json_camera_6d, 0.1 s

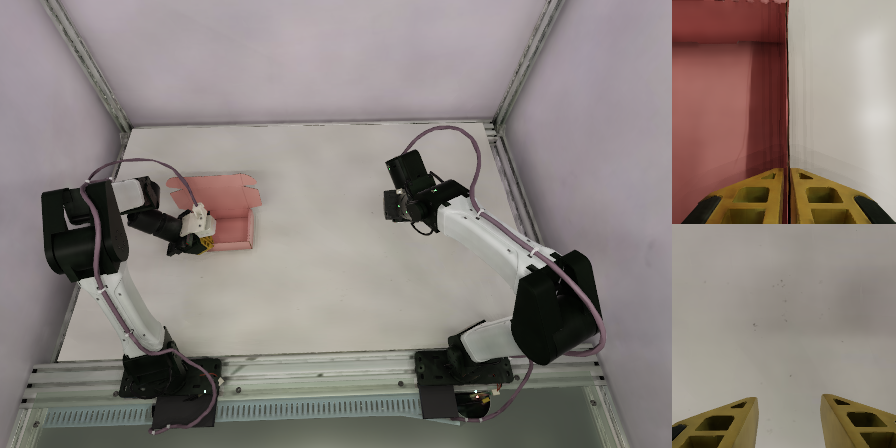R 148 -42 906, -4 -5 100, 100 -4 3, 30. L -316 53 987, 64 39 67, 7 83 -55, 1. Camera 900, 1 -53 -85
{"right": {"position": [0.148, -0.042, 0.906], "rotation": [-0.041, -0.998, -0.054, 0.999, -0.043, 0.033], "gripper": 0.030}, "left": {"position": [-0.316, 0.053, 0.987], "rotation": [0.769, -0.397, -0.501, 0.069, 0.831, -0.552], "gripper": 0.001}}

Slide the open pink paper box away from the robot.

{"right": {"position": [0.148, -0.042, 0.906], "rotation": [-0.041, -0.998, -0.054, 0.998, -0.043, 0.034], "gripper": 0.030}, "left": {"position": [-0.316, 0.053, 0.987], "rotation": [0.769, -0.398, -0.501, 0.070, 0.831, -0.552], "gripper": 0.000}}
